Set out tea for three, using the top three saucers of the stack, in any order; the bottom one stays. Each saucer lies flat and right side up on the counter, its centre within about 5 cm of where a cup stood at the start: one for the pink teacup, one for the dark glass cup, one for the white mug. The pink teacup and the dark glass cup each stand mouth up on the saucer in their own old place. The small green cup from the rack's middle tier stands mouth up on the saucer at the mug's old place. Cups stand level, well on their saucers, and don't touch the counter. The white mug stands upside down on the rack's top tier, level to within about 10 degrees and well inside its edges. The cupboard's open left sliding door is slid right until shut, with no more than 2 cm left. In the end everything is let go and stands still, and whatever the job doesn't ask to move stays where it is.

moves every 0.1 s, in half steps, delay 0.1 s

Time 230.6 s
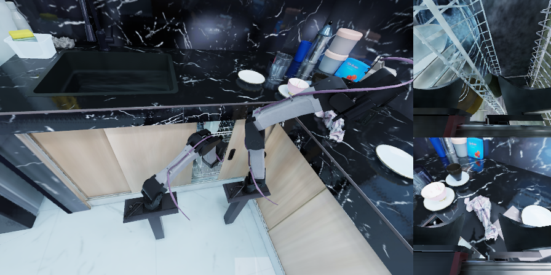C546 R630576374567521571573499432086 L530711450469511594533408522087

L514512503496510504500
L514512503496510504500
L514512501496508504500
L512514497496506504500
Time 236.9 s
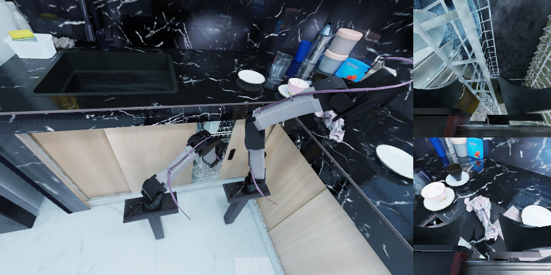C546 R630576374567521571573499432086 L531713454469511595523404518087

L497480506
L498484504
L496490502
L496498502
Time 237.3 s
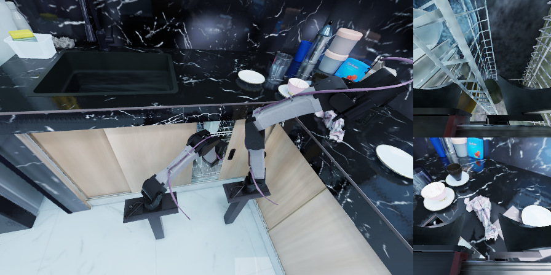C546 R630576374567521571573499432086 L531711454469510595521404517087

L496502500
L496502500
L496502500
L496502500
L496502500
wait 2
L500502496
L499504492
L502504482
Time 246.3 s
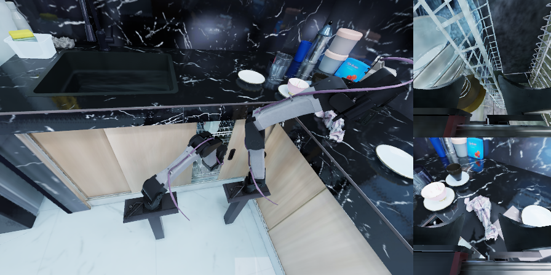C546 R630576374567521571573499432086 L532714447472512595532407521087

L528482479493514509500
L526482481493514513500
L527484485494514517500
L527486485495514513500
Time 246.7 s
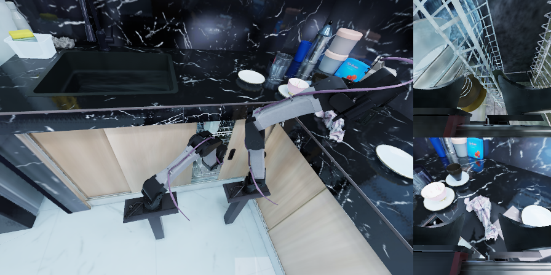C546 R630576374567521571573499432086 L532714446473513595535409522087

L529486485495512511500
L529488485497512506500
L529486485497512506500
L529488485497512506500
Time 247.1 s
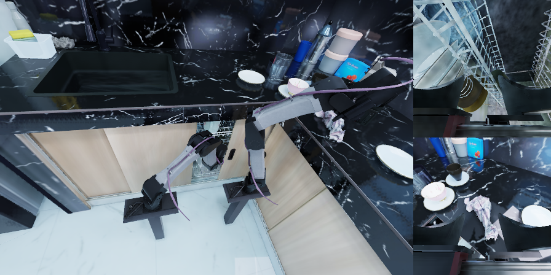C546 R630576374567521571573499432086 L532714446472513595537410523087

L531488485496512504500
L529488487498512502500
L529488487498512500500
L529490487500512500500
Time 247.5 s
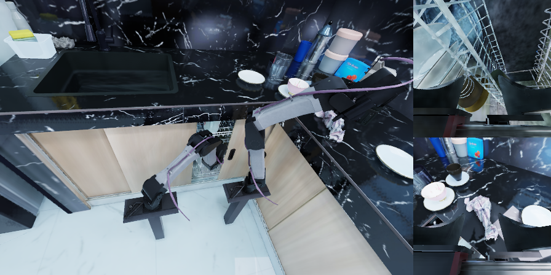C546 R630576374567521571573499432086 L531713446473513595540411524087

L529490487500510498500
L529492487500510498500
L529490487500510498500
L529490487500510498500
L525488492503506492500
L522486494507502485500
L516484499512496477500
L510482503515492470500
L514480501519492466500
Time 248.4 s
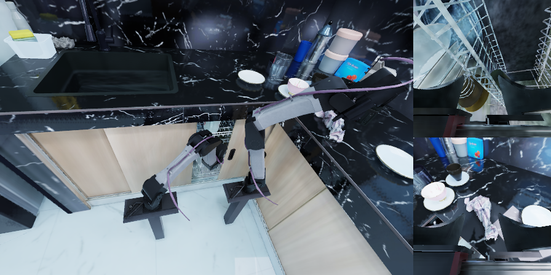C546 R630576374567521571573499432086 L531713446473513595540412524087

L516476501519492464500
L524476496513496471500
L520476498510500479500
L520476502505506486500
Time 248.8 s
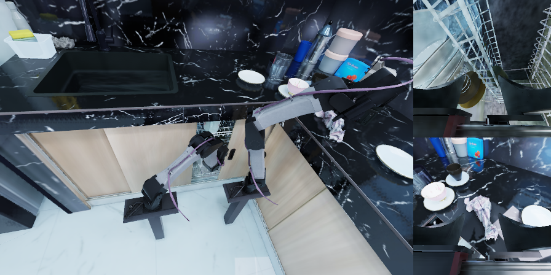C546 R630576374567521571573499432086 L535713444475513596533408521087

L528478499501512490500
L539476504501520492500
L549474511501528494500
L558476517502534496500
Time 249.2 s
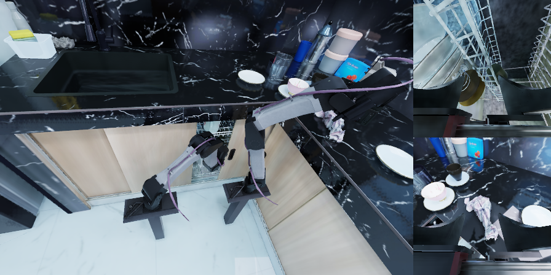C546 R630576374567521571573499432086 L536713444479514597532407520087

L562476520500536500500
L563476524502536502500
L561476528504534502500
L550478523504526500500
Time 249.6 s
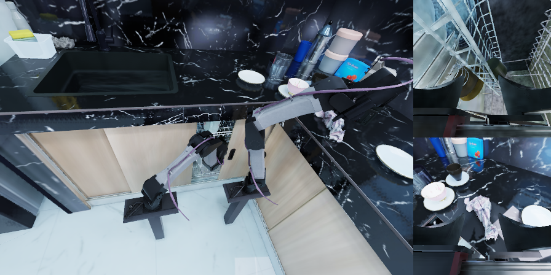C546 R630576374567521571573499432086 L542713446492515599537408517087

L536480525506518497500
L521482530506512495500
L515484533506510495500
L509486533508504495500
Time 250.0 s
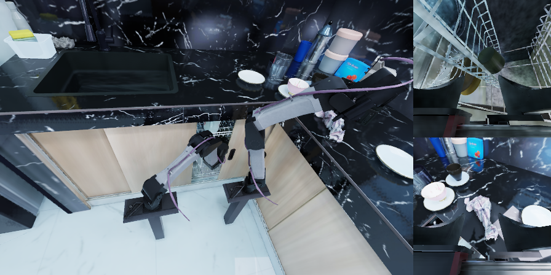C546 R630576374567521571573499432086 L548712446504515599541410512087

L502488538510500495500
L495488535508496495500
L489488533508494495500
L485488532508494495500
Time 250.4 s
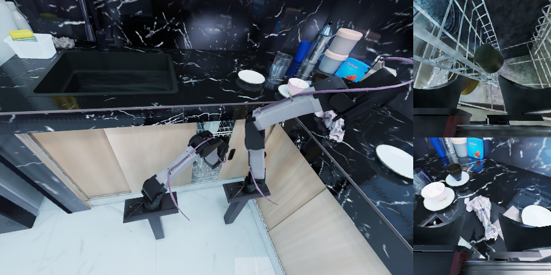C546 R630576374567521571573499432086 L551712448508514599543410509087

L485490530507492493500
L482490528505492493500
L482490528505492493500
L482490526505490493500
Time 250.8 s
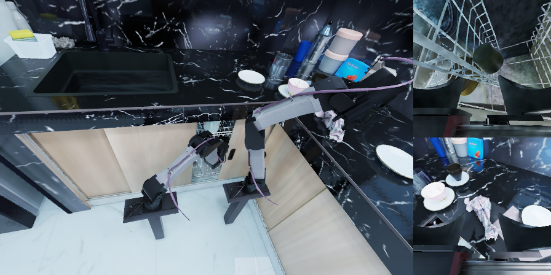C546 R630576374567521571573499432086 L551712449509513599544410508087

L482490526505490493500
L482490522503490494500
L482490518503492494500
L487488513501494494500
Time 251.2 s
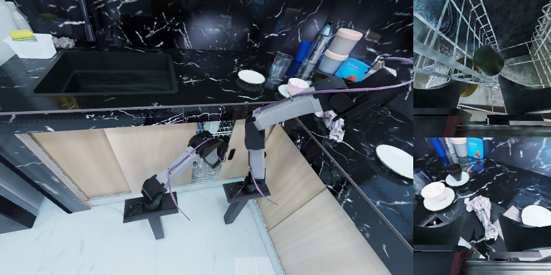C546 R630576374567521571573499432086 L551713450508512599543410507087

L495488509501496494500
L500486504501496494500
L504488502501498494500
L504488502
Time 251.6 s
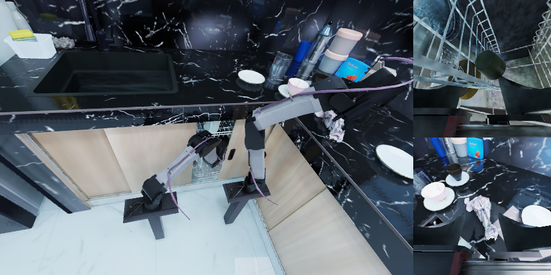C546 R630576374567521571573499432086 L549713452506512599543410508087

L506488499
L506490499
L506490499
L506490499
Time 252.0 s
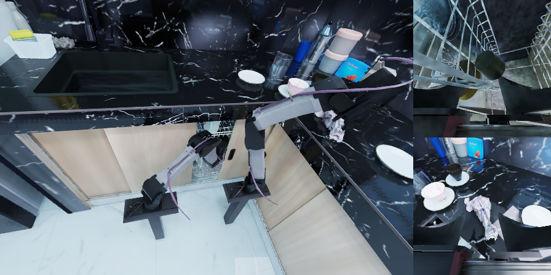C546 R630576374567521571573499432086 L549713452506512599541409508087

L504492500
L504492502
L504492502
L504492502
L502492500
L502492502
L502492502
L502492502
L502492502
L502494500
L502494500
L502494502
L500494502
L500494502
L500494500
L498494498502498500500
L495494494502496498500
L489494493502492498500
L485494489502490496500
L485494485500490496500
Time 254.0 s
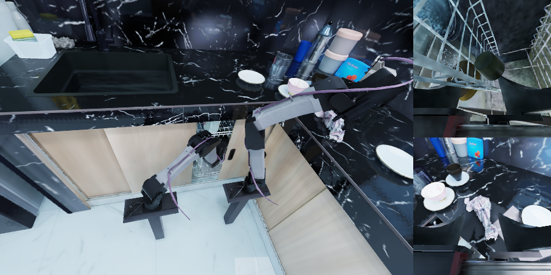C546 R630576374567521571573499432086 L548712452505511599541409509087

L484500481500490496500
L482504480498490496500
L480508480498488496500
L480508478498488496500
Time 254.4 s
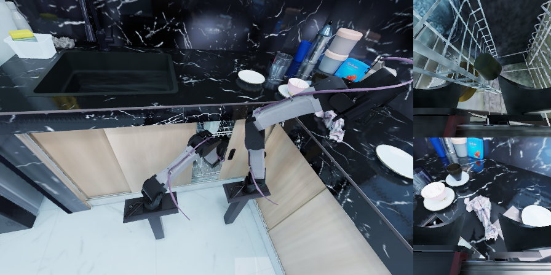C546 R630576374567521571573499432086 L547711451500511599538408510087

L480506478496488496500
L480508476496488498500
L478508478496488498500
L476510480496488498500
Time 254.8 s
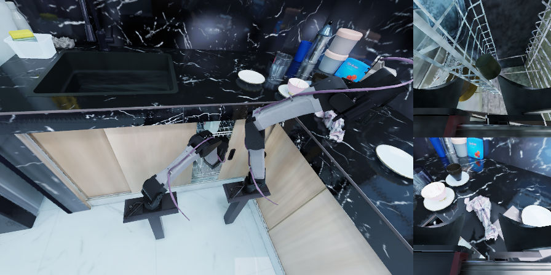C546 R630576374567521571573499432086 L545710449495511599535407512087

L474512480496488498500
L474512482498486498500
L474512480498486500500
L474514480498486500500
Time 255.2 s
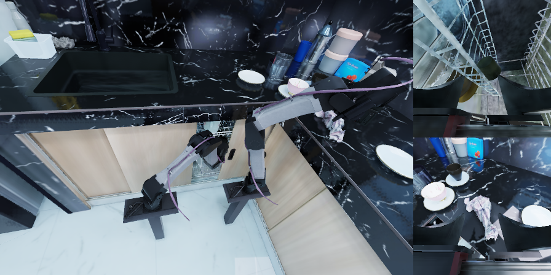C546 R630576374567521571573499432086 L543710448490512599533407514087

L472514481496486500500
L472512481496486500500
L476508482500486496500
L480506484501486492500
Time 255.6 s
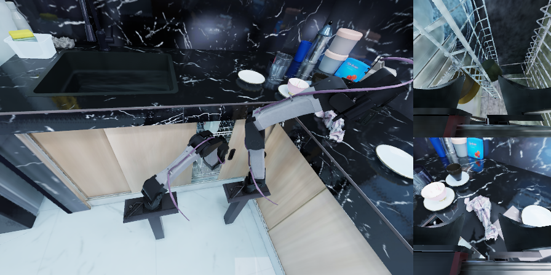C546 R630576374567521571573499432086 L540710447484512598531406517087

L487504485503490488500
L491504487503492486500
L491506487501494490500
L493508489501496494500
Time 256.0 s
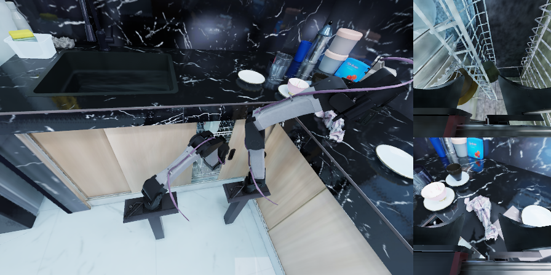C546 R630576374567521571573499432086 L539709446481512598524404516087

L493510489
L493510489
L493512489
L493514489
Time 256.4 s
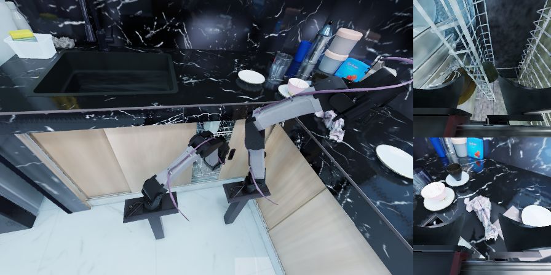C546 R630576374567521571573499432086 L539709446480511597522404515087

L493514489
L493512493
L495510494
L498508496
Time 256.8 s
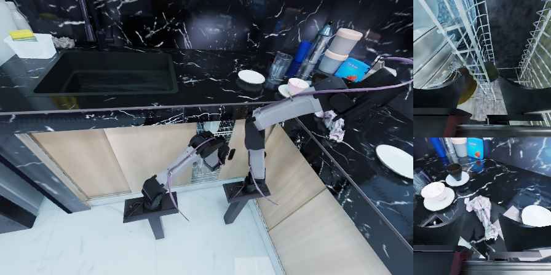C546 R630576374567521571573499432086 L539709445480511597522404515087

L498508498
L498506498
L498506498
L500506498
L500506500
L500506500
L500506500
L500504500
L500504500
L500504500
L500504500
L500504500
L500504500
hold
L504504502498504502500
L510504501498508502500
L520502504498514504500
L529502505497520508500
L535502511497526512500
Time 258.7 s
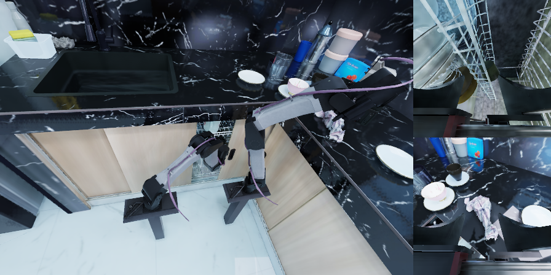C546 R630576374567521571573499432086 L539709445481511598522404515087

L536502517497528516500
L538502521497528516500
L534502523497528516500
L520504522499520514500
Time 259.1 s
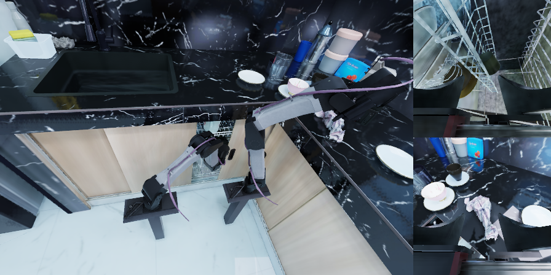C546 R630576374567521571573499432086 L545710445493512599528405514087

L512506523501514514500
L508508523501510514500
L506506522501508510500
L502502524503506510500
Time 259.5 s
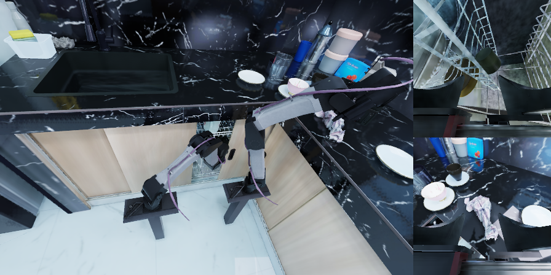C546 R630576374567521571573499432086 L548711447500512599534407511087

L501500528505504510500
L498502524503504510500
L496502522503504508500
L498500522503502508500
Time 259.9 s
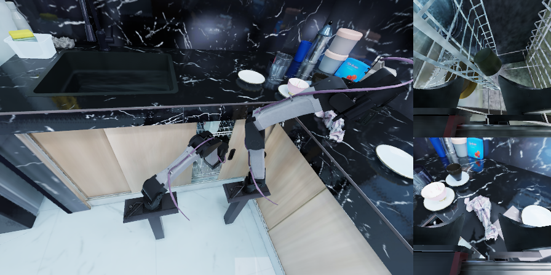C546 R630576374567521571573499432086 L549711449502511599537408510087

L498500518503502506500
L497500516
L495500514
L495500513
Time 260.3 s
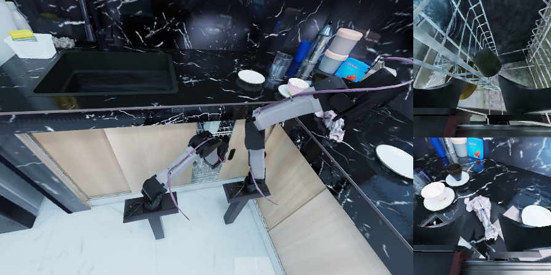C546 R630576374567521571573499432086 L549711450502511599538408509087

L495498513
L495500513
L495498513
L497500506
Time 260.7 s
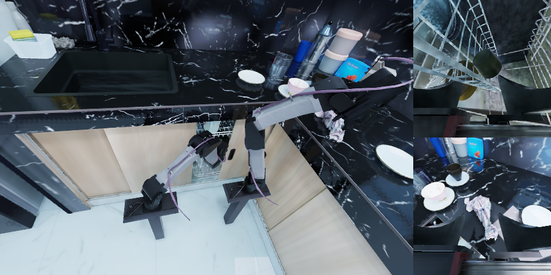C546 R630576374567521571573499432086 L548711451502510599539408509087

hold
hold
hold
hold
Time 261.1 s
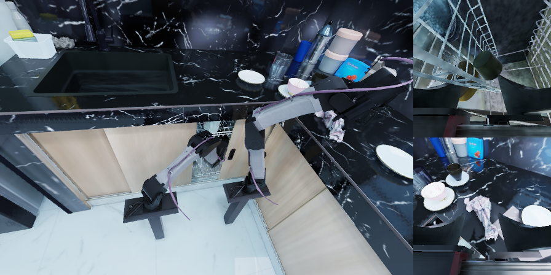C546 R630576374567521571573499432086 L548711452503510599540409508087

hold
L500498500
L498500500502496500500
L492500499502494500500
L488502497500492500500
L484504496500490500500
L479504494500486500500
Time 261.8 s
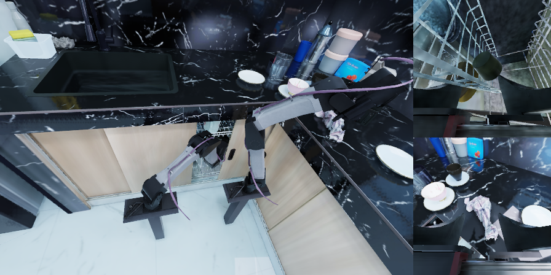C546 R630576374567521571573499432086 L548711452502509600540408508087

L477504492498486500500
L477506488498486498500
L476508484498486498500
L474508482496486496500
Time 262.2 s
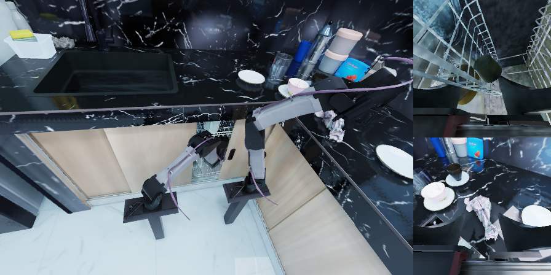C546 R630576374567521571573499432086 L545711452497509600539408509087

L476508478496486496500
L478504478496486496500
L482498478497486494500
L484494477497488494500
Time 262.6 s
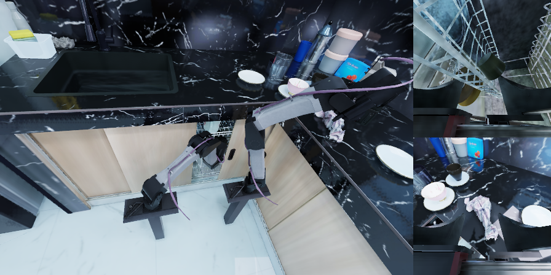C546 R630576374567521571573499432086 L542713451491510599538409513087

L484490477497488494500
L486486477497488494500
L484486477498488496500
L482484478498486498500
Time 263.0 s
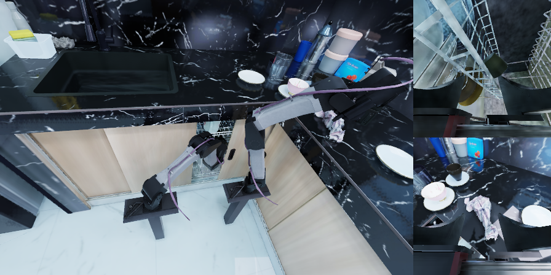C546 R630576374567521571573499432086 L540714449487511599536408515087

L482484478498486498500
L480484476498486498500
L484482475499488494500
L488480475501488490500
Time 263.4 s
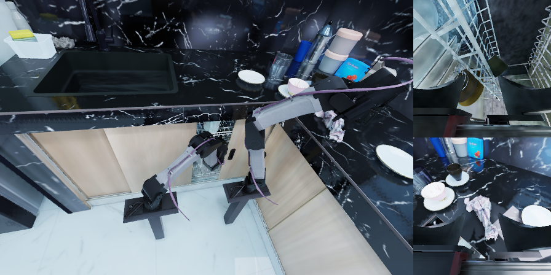C546 R630576374567521571573499432086 L538714447483512598534408517087

L494478478503490486500
L498476480503492486500
L501476484503494488500
L501474486501496492500
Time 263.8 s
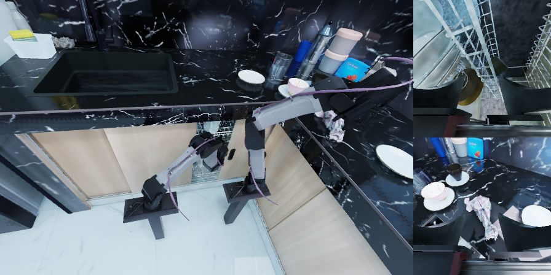C546 R630576374567521571573499432086 L538714445480512597529406518087

L501474490501496494500
L501474490
L501474490
L501474490
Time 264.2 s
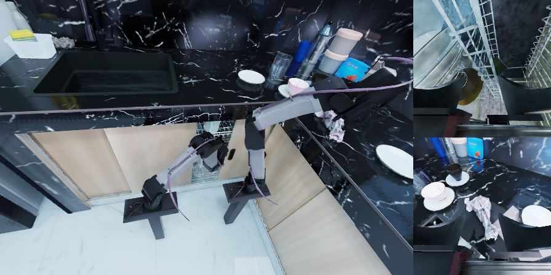C546 R630576374567521571573499432086 L537714445480513597527405518087

L503476494
L504478500
L500484502
L500492502
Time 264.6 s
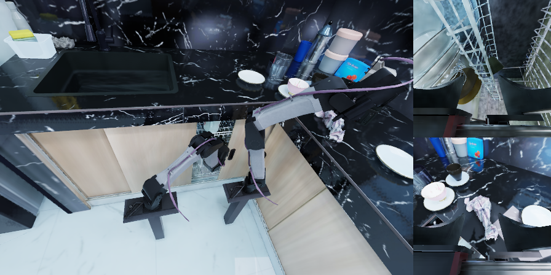C546 R630576374567521571573499432086 L538712444479513597526405518087

hold
hold
hold
L502498502501500494500
L504494502505500487500
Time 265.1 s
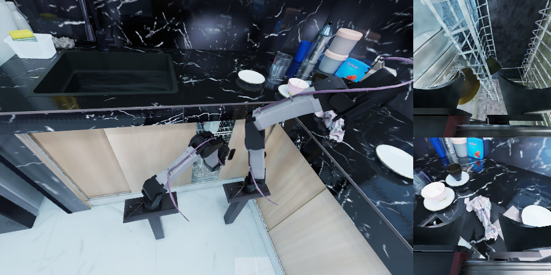C546 R630576374567521571573499432086 L538711444479512597525405518087

L511488505510500477500
L515484507513498469500
L515486515513500469500
L516490521516500472500
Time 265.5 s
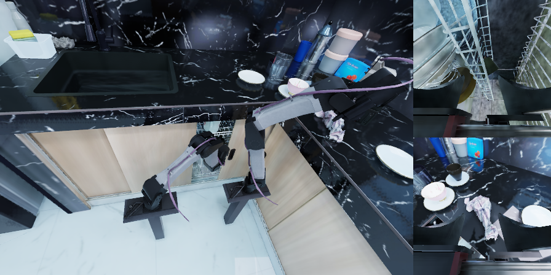C546 R630576374567521571573499432086 L539708444479511597515402514087

L510498523512500483500
L502518522508500495500
L502526518
L498524520
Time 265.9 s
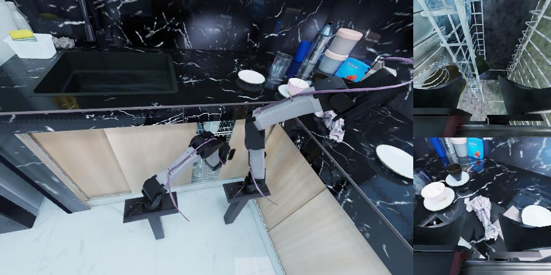C546 R630576374567521571573499432086 L541704447479506598505400507087

L494524523503500508500
L492524523503500508500
L490524523501500508500
L488524523501500510500
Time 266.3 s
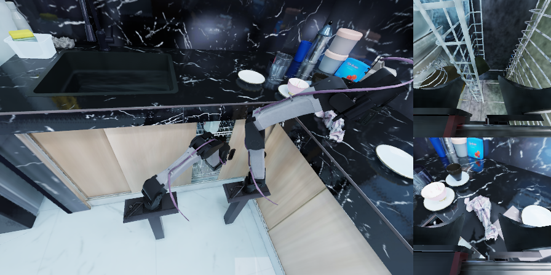C546 R630576374567521571573499432086 L542704448479504598505400505087

L488524521501500508500
L488524517501500506500
L489524515
L491524513
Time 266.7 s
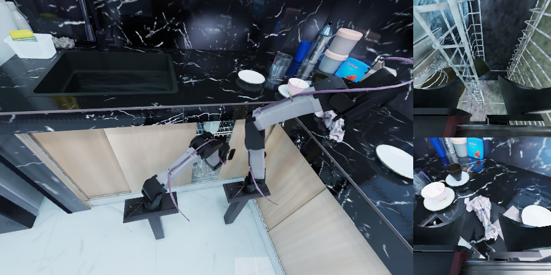C546 R630576374567521571573499432086 L541704449479503598507400505087

L489524513
L491524513
L493524509
L498522502496502504500
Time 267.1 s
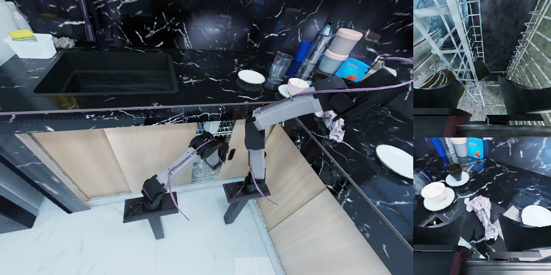C546 R630576374567521571573499432086 L540704451478502597507400504087

L502516498
L504508498
L502506498
L502506498
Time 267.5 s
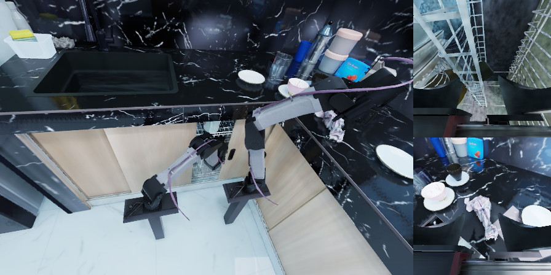C546 R630576374567521571573499432086 L540706451479503598508400504087

L500504498
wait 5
L500500502500500502500
L499500506500498504500
L497500514501498506500
